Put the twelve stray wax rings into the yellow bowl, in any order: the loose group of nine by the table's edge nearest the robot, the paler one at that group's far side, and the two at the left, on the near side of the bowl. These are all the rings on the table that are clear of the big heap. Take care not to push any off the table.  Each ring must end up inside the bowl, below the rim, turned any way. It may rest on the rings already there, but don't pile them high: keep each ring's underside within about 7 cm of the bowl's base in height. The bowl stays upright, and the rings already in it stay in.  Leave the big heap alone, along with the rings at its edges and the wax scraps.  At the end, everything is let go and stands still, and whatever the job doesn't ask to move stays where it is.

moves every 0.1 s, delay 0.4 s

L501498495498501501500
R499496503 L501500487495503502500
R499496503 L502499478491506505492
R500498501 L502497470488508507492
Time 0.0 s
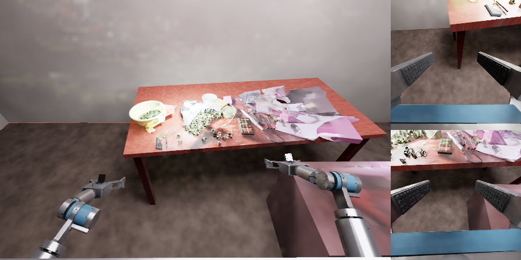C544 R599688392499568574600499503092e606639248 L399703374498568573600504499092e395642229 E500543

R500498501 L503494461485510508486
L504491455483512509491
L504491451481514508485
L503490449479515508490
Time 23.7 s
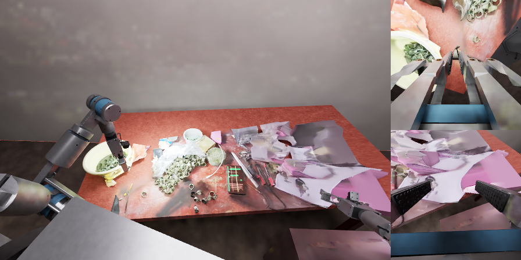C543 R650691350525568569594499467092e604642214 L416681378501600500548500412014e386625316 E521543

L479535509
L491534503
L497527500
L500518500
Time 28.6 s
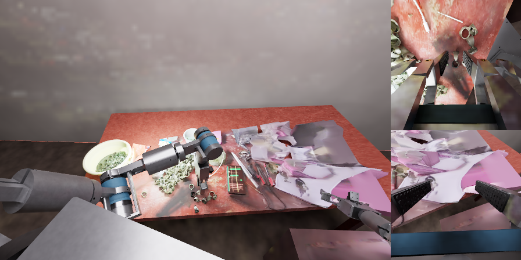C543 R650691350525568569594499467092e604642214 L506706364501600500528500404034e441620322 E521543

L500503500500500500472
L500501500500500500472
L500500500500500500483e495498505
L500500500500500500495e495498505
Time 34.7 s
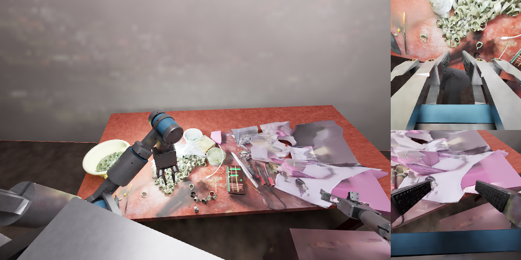C543 R650691350525568569594499467092e604642214 L475684359500600502594499534028e431633308 E521543

L521530486
L509531494
L502523498e485503508
L500515499e484500514
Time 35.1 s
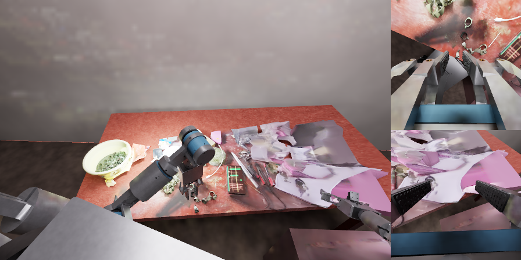C543 R650691350525568569594499467092e604642214 L497689346500600502588499548032e443633301 E521543

L498507500
L500501500
hold
hold
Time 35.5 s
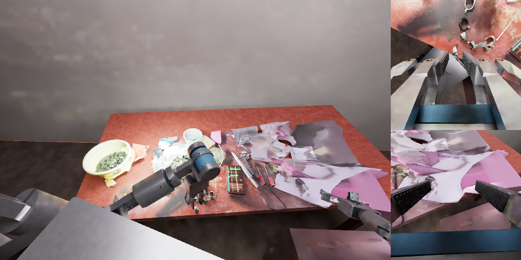C543 R650691350525568569594499467092e604642214 L501700342500600501588499547032e440634301 E521543

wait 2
L499505499
L499509497499500499500
L499513498
L499515499e488500510
L500515499e487498512
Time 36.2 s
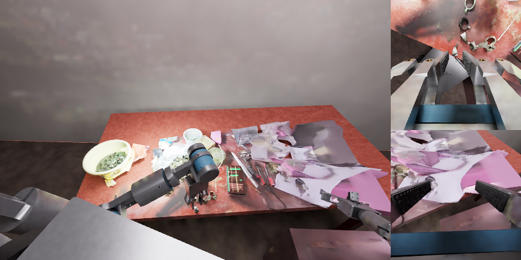C543 R650691350525568569594499467092e604642214 L501702343500600501588499547032e438634303 E521543

L498515500
L500510500
L500506500
L500503500500500500475e494498508
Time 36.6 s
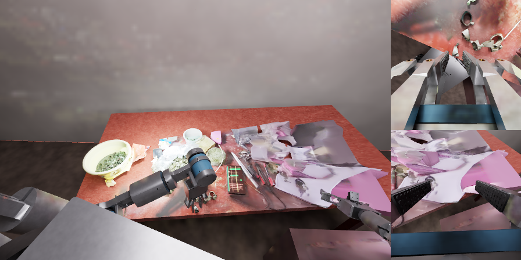C543 R650691350525568569594499467092e604642214 L501707342501600500588499547032e435635304 E521543

L500501500500500500475e493497510
L499500501500500500485
L499500501500500500494
L500500500500500500494
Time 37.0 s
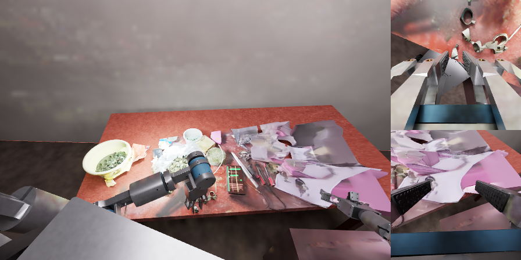C543 R650691350525568569594499467092e604642214 L501711342501600500588499547027e433634305 E521543

L500500500500500500494
L500492500
L500484500
L499470501
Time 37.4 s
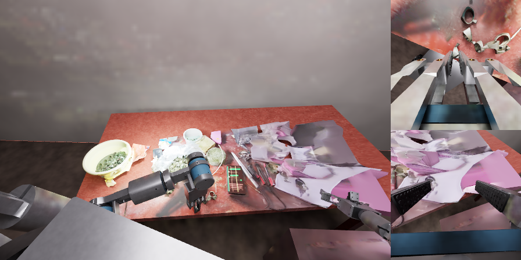C543 R650691350525568569594499467092e604642214 L501712342501600500588499547013e432634308 E521543

L498457502
L485456510
L474460518e485491521
L460473526e472493521
L450484533
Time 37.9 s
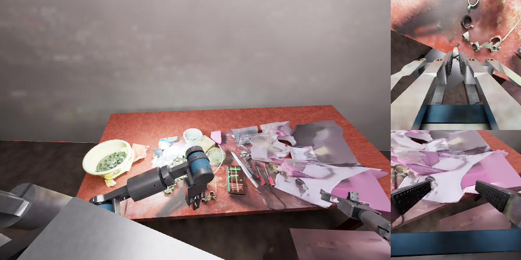C543 R650691350525568569594499467092e604642214 L500702342500600500588499547013e432633310 E521543

L444491536501499500490
L445494536
L445495536502500501490
L445494536
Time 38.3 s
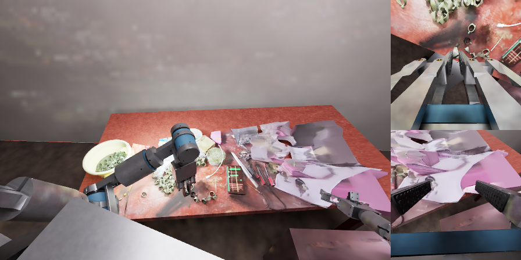C543 R650691350525568569594499467092e604642214 L487687351501600500588499547013e425629317 E521543

L445494536502499500490e469493504
L445494536e471493502
L445494535502499501490
L446494535
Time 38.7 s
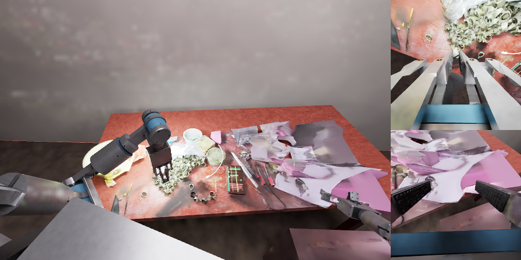C543 R650691350525568569594499467092e604642214 L463685366501600502589499547013e408627321 E521543

L446494536502499500490
L445494536
L445495535502500500490
L444496536
